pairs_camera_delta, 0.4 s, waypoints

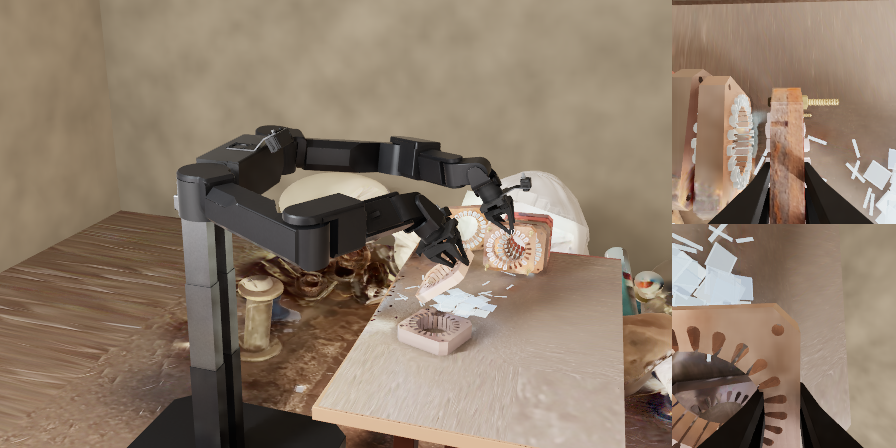R 280 88 1714, 67 70 22, 67 -45 -59, 23. L 444 11 1947, 51 85 13, -34 34 -88, 22. Base. Camera 818, 0 -94 -34

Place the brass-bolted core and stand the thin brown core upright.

R: position x=+0 y=-27 z=+36 rotation rx=-3.8 ry=+0.1 rz=-10.9 grip=-23 | L: position x=+18 y=+4 z=+2 rotation rx=-0.2 ry=+0.0 rz=-0.6 grip=-22
